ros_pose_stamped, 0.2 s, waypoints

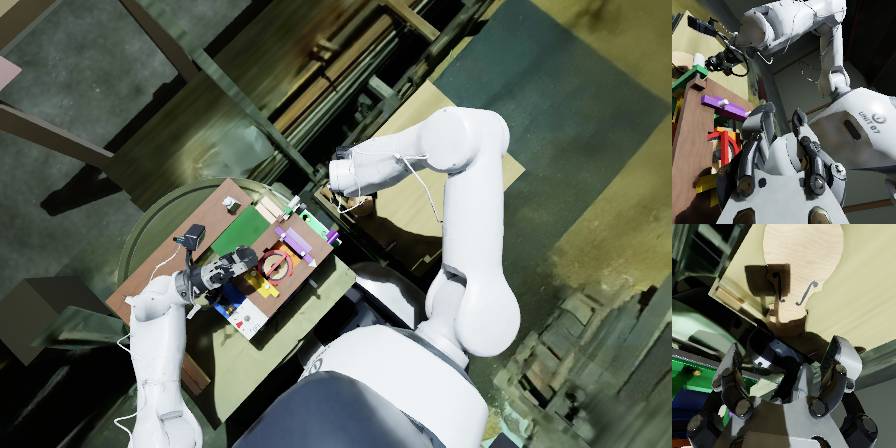R 321 -353 96, -6 -12 -99, -67 -73 12, 109. L 375 -18 338, -41 -91 12, -36 28 89, 23. Camera 231 -151 1132, 7 -8 -99, -73 -68 0
right_pose: {position: {x: 0.3211, y: -0.3535, z: 0.0965}, orientation: {x: 0.930, y: -0.363, z: -0.005, w: 0.065}}
right_gripper: {position: 0.1092}
left_pose: {position: {x: 0.3754, y: -0.0181, z: 0.3377}, orientation: {x: 0.600, y: -0.284, z: 0.015, w: 0.747}}
left_gripper: {position: 0.0227}

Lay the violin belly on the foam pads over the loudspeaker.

right_pose: {position: {x: 0.3222, y: -0.3612, z: 0.0862}, orientation: {x: 0.917, y: -0.394, z: -0.002, w: 0.066}}
right_gripper: {position: 0.1103}
left_pose: {position: {x: 0.3756, y: -0.0180, z: 0.3378}, orientation: {x: 0.600, y: -0.284, z: 0.016, w: 0.748}}
left_gripper: {position: 0.0230}
